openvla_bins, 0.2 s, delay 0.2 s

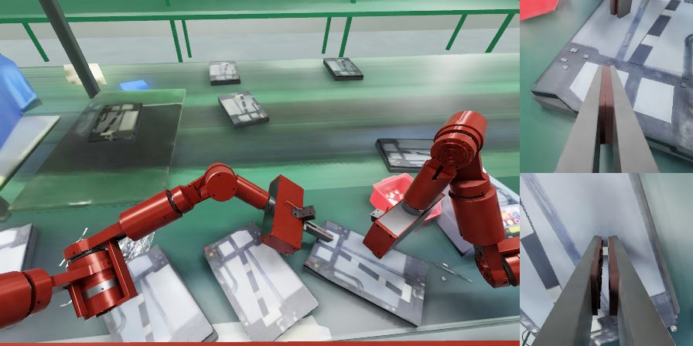R 276 182 570, -1 71 70, 81 -40 42, 4. L 160 154 594, 81 49 31, -16 70 -69, 0. Base. Head 0 45. Camera 569, 0 -71 -71

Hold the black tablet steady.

129 128 129 128 128 128 44 128 128 128 128 128 128 0 128 128 128 128 128
